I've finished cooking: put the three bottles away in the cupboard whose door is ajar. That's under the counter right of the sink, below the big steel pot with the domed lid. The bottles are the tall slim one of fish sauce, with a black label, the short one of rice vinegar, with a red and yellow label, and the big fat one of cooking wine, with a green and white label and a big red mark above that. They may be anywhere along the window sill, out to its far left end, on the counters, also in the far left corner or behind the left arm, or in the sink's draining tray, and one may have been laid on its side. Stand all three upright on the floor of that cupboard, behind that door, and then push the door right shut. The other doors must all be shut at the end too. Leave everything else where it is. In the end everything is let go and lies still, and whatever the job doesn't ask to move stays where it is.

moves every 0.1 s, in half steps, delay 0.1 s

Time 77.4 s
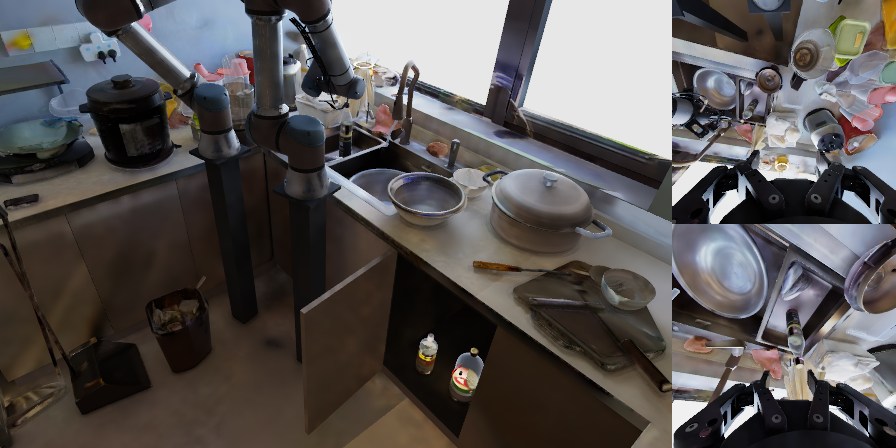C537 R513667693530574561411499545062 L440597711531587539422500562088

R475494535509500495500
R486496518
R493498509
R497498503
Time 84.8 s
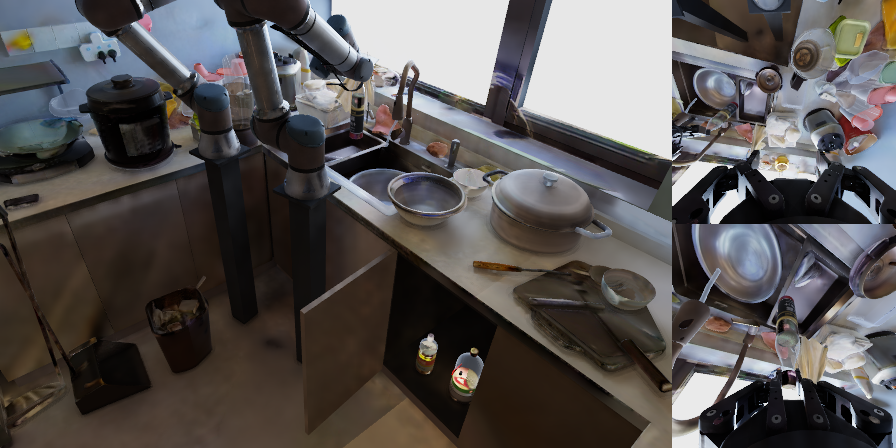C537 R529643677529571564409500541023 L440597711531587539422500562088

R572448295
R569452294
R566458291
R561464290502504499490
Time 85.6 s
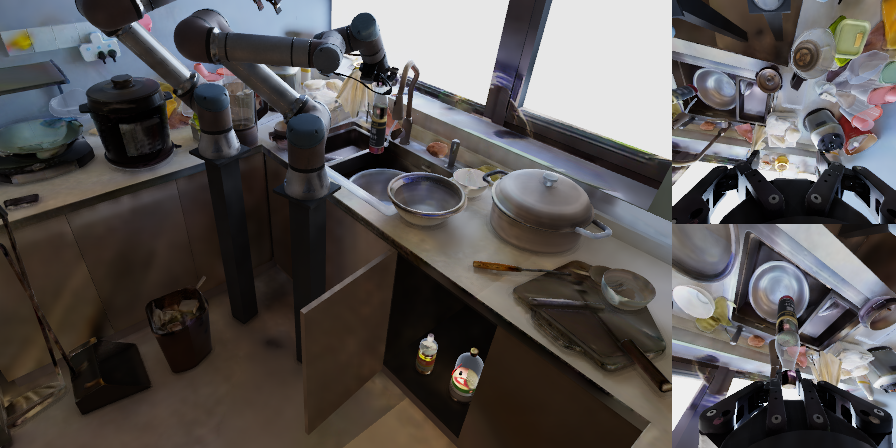C537 R544635631528573562409500542023 L440597711531587539422500562088

R551474269504516499490
R549474265505516496490
R547478264503518497490
R545480269503518497490
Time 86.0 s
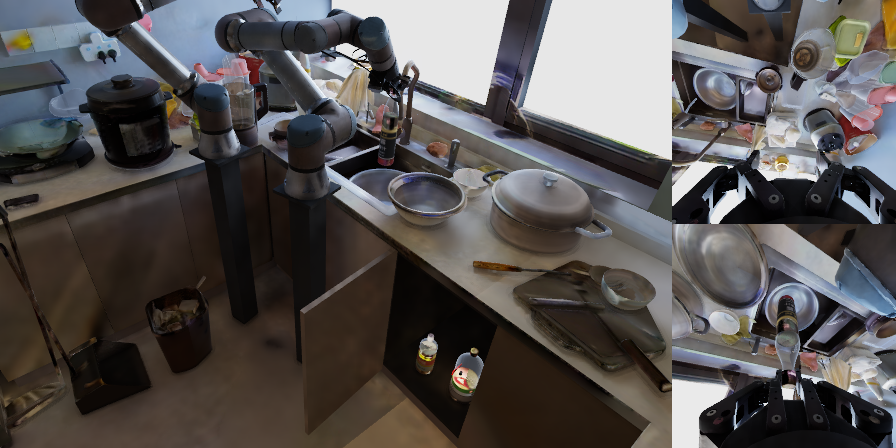C537 R552633600533572560412500548023 L440597711531587539422500562088

R541486272504518499490
R540490273502518499490
R540494273502520499490
R540496273502520499490
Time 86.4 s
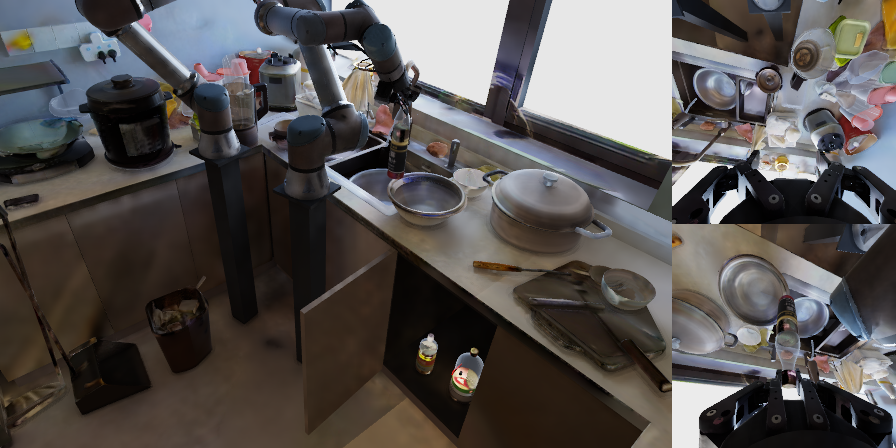C537 R557631573538572558416500555023 L440597711531587539422500562088

R540502273500520500490
R538508274500520500490
R536520274500520500490
R534532275500518500490
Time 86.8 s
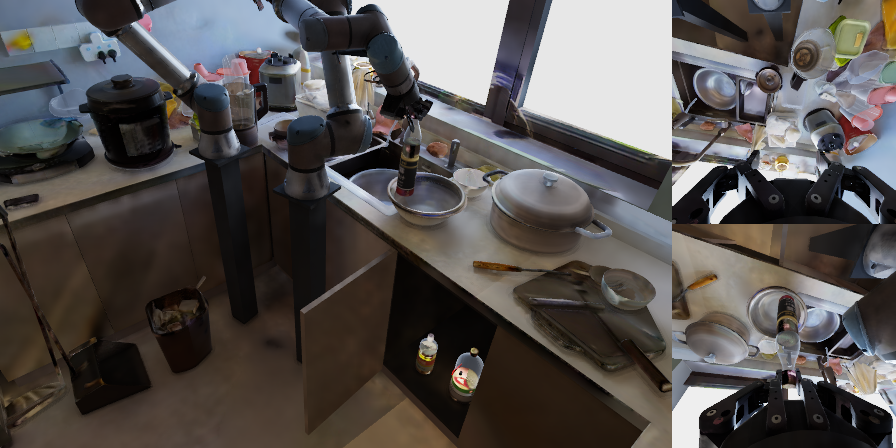C537 R562632546543572555421500562023 L440597711531587539422500562088

R531550278500518500490
R529566284500516500490
R523590292500514500490
R519608302500512500490
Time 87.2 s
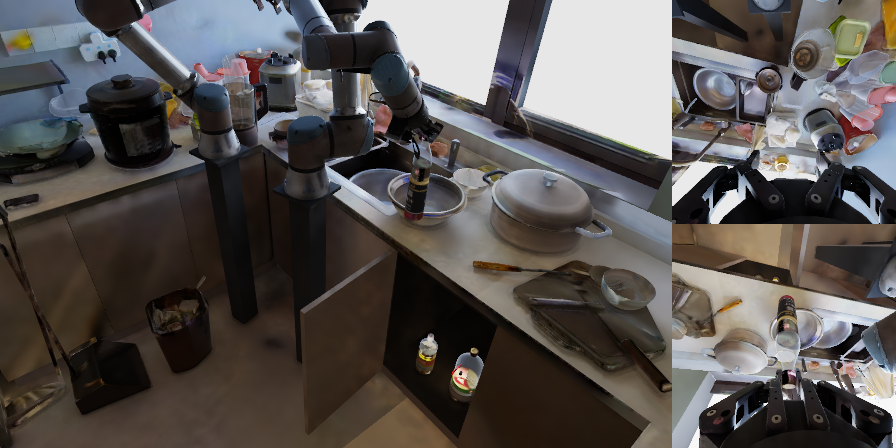C537 R566639520546572552425500567023 L440597711531587539422500562088

R512632318500510500490
R509650332500508500490
R500670354
R496684371
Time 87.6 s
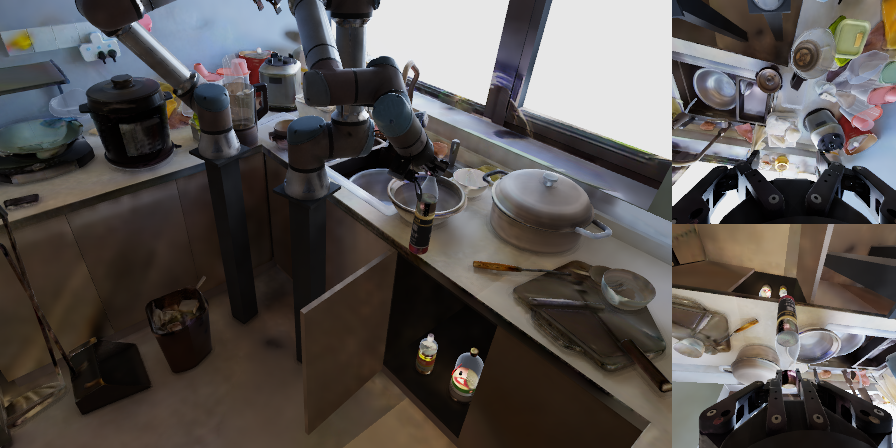C537 R567654501548572550428500569023 L440597711531587539422500562088

R489698393499500498490
R482710415502498499490
R480716431502496499490
R477720445502494499490
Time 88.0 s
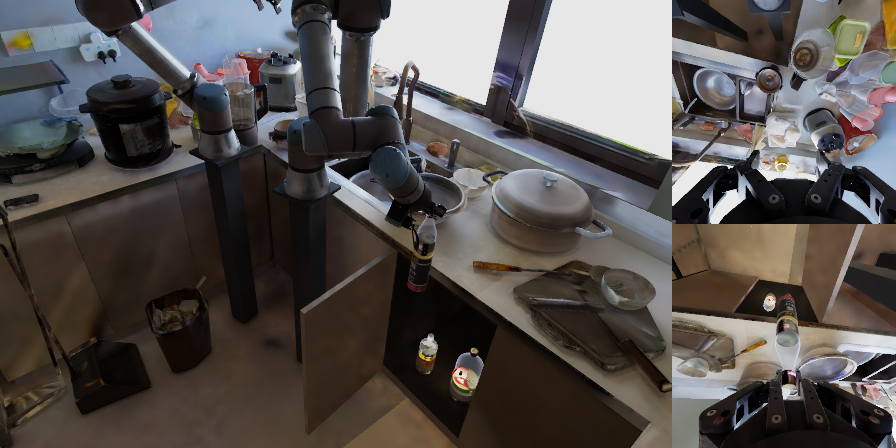C537 R566677488548572550428500569023 L440597711531587539422500562088

R477722455502492499490
R475724462500492500490
R477726468500492500490
R480728471500492500490
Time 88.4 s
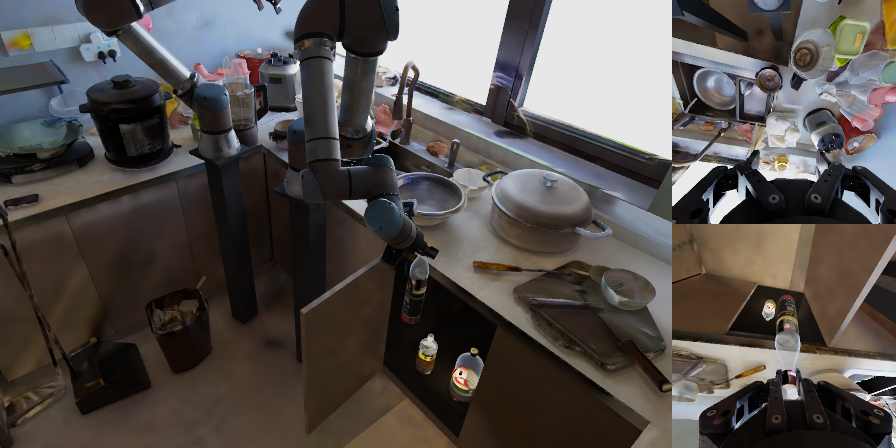C537 R563704482547572552426500567023 L440597711531587539422500562088

R484728474500492500490
R487728473500492500490
R494728474500490500490
R500728477502490499490
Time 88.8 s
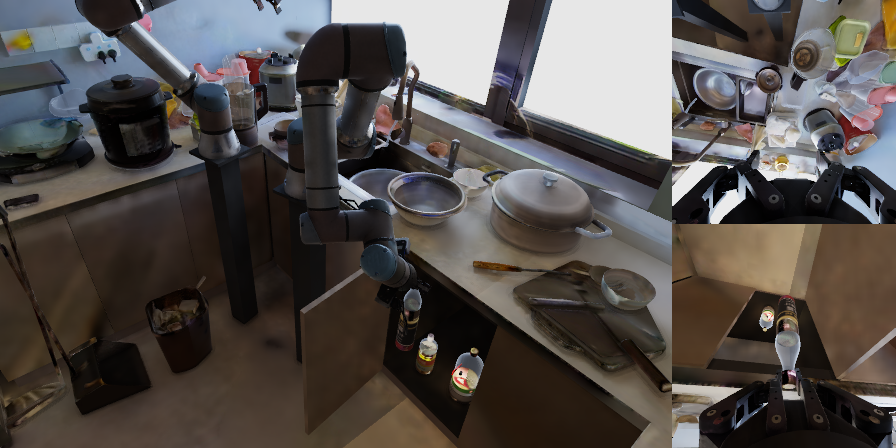C537 R561731478545572553423500564023 L440597711531587539422500562088

R507728480502490499490
R515728484502490499490
R525728488500490500490
R534728493500488500490
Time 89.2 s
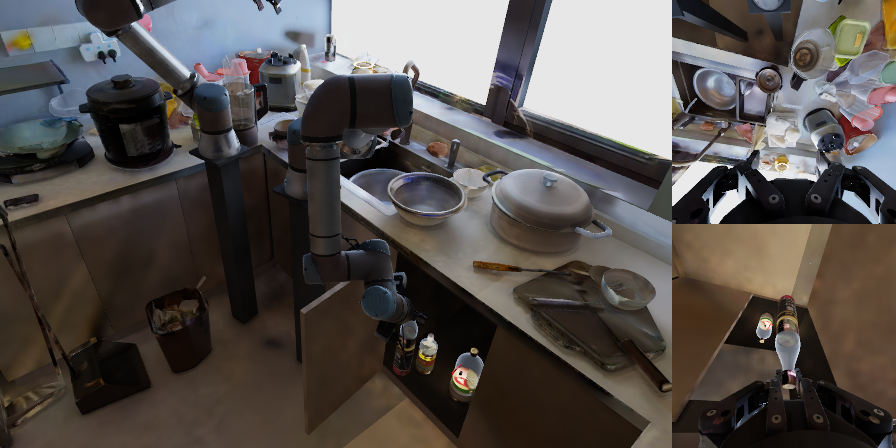C537 R562758475543571555421500561023 L440597711531587539422500562088

R549724500500488500490
R560722507500488500490
R573714523500488500490
R584708536500490500490
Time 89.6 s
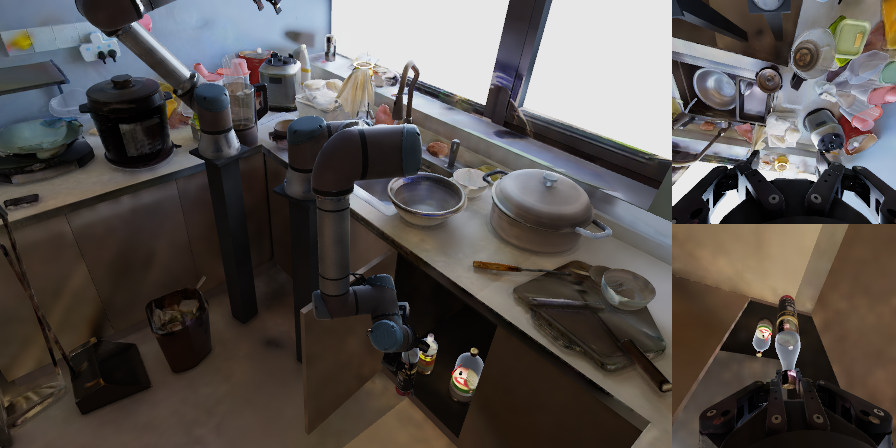C537 R568785475540572557418500557023 L440597711531587539422500562088

R596694562500490500490
R607680583502492499490
R615656610502494499490
R621636632
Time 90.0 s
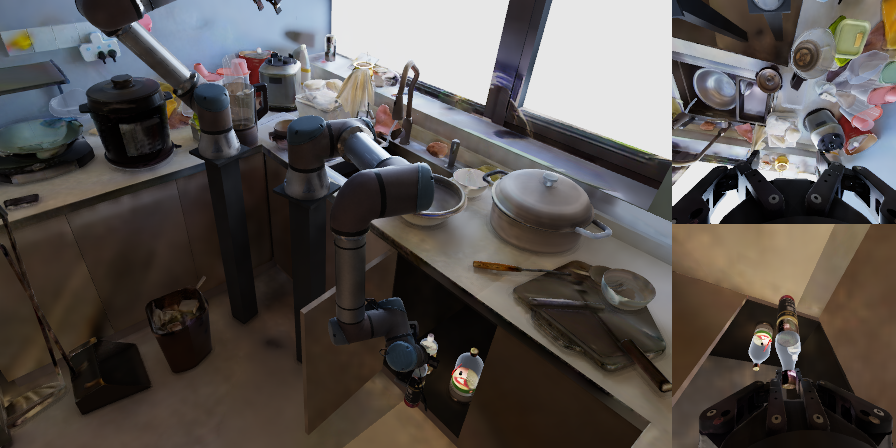C537 R580808482537572559416500554023 L440597711531587539422500562088

R621614644
R619598649
R605582635
R591572621
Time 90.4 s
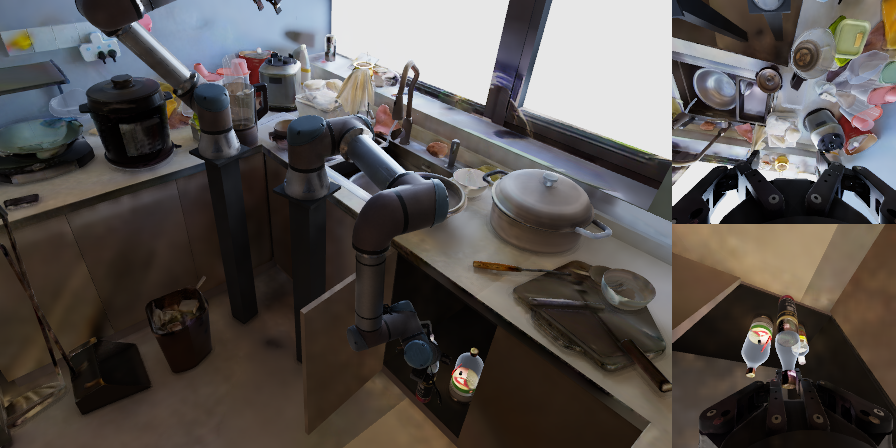C537 R595821499537572559415500553023 L440597711531587539422500562088

R563562587
R542556559
R522548535
R512540519
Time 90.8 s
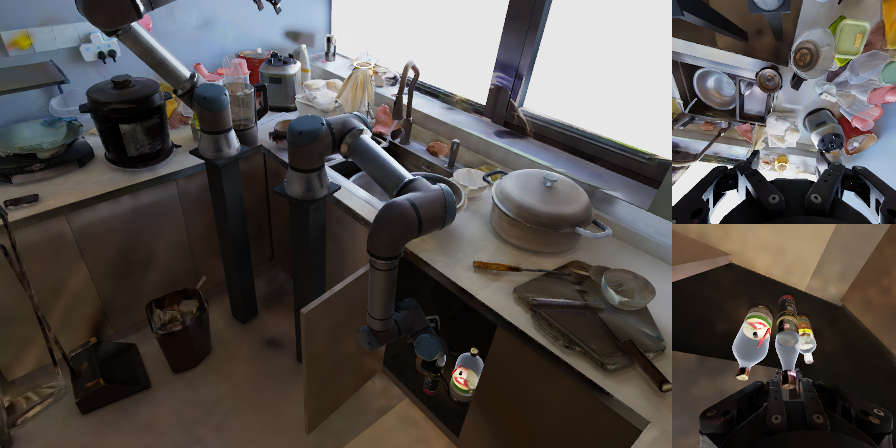C537 R602829508537572559415500553023 L440597711531587539422500562088

R506528510
R502518506
R501510504
R501504502
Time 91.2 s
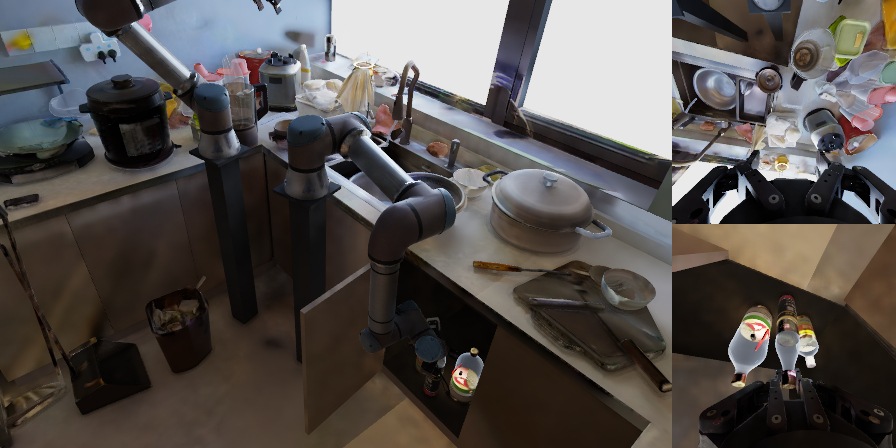C537 R603832509537572559415500553023 L440597711531587539422500562088

hold
hold
hold
R501500502500500500539
R501500502500500500539
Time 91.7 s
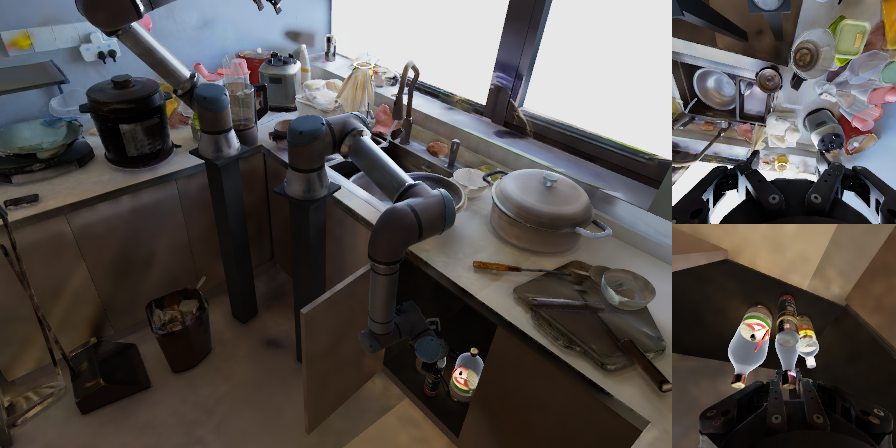C537 R603832510537571559415500553023 L440597711531587539422500562088

R500500500500500500539
R500500500500500500539
R498500501500500500526
R498500501500500500510
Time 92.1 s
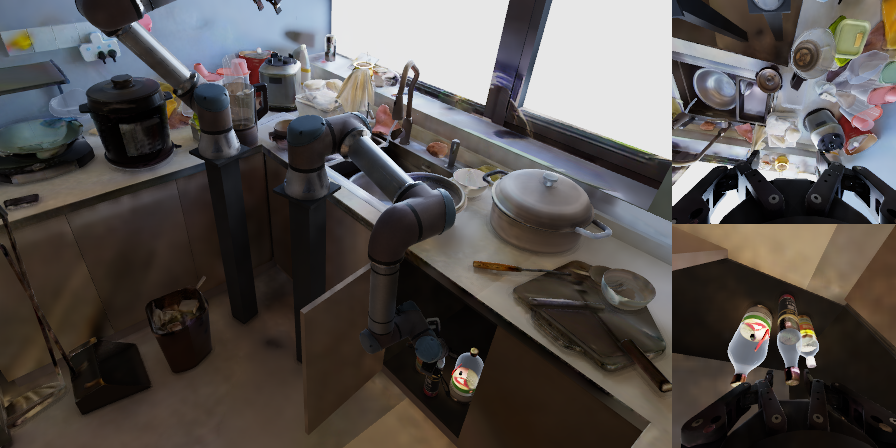C537 R603832510537571560415500553062 L440597711531587539422500562088

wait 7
R496490491
R491482482
R480460465
R472442449
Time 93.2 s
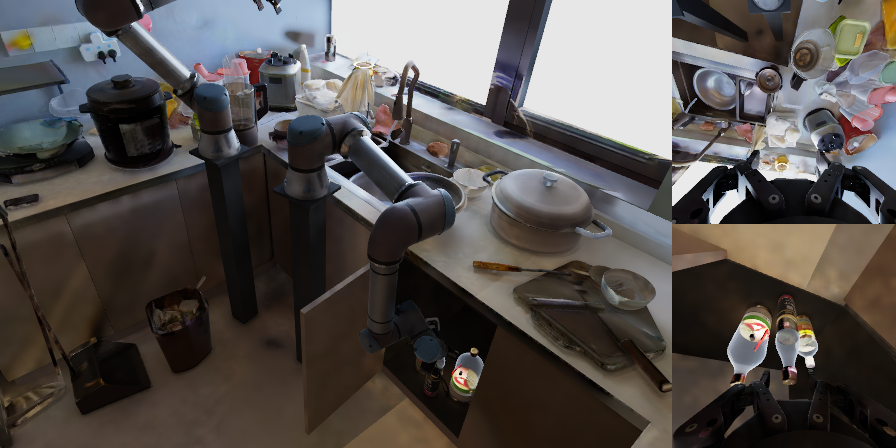C537 R602831509537571560415500553062 L440597711531587539422500562088

R456422429
R440406411
R423394394
R410388382
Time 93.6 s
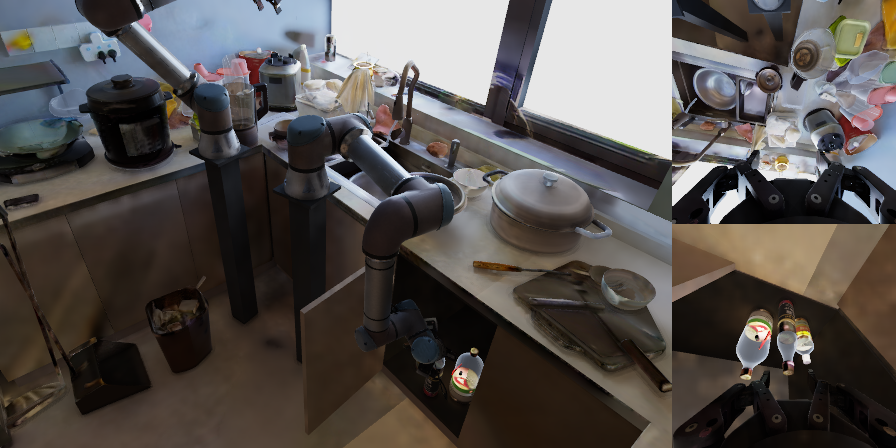C537 R595820498537571560415500553062 L440597711531587539422500562088

R404388378
R402392379
R411404391
R421414404
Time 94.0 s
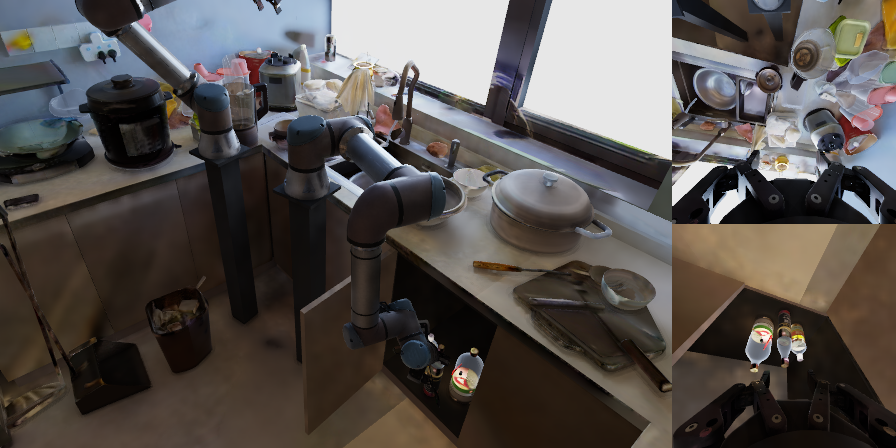C537 R585809486537571560415500553062 L440597711531587539422500562088

R437432425
R452448441
R469466463
R483478477
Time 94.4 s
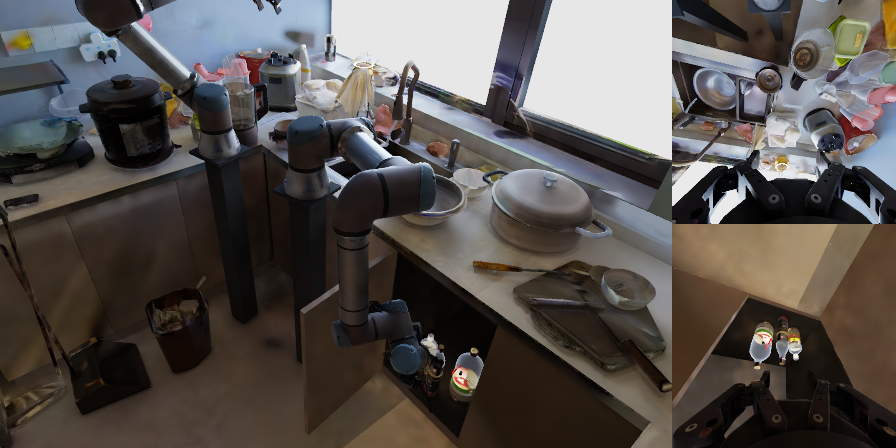C537 R578801477537571560415500553062 L440597711531587539422500562088

R491488486
R495494493
R499496496
hold
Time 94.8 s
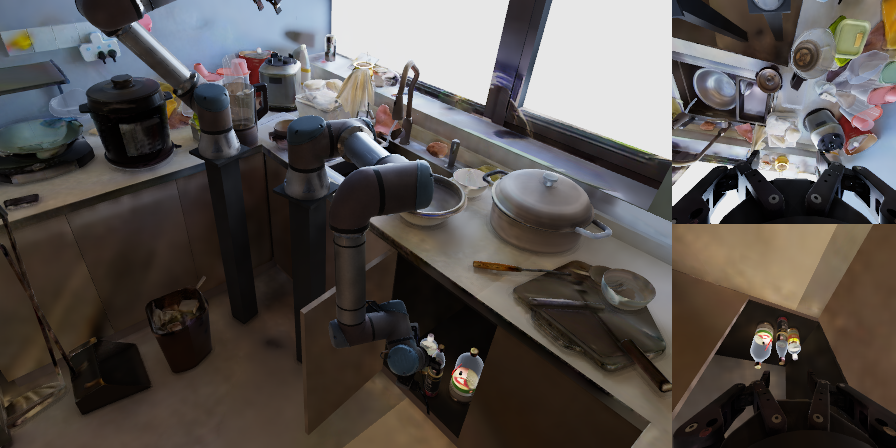C537 R576800476537571560415500553062 L440597711531587539422500562088

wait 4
R494486500
R489472500
R474442499
R461414498
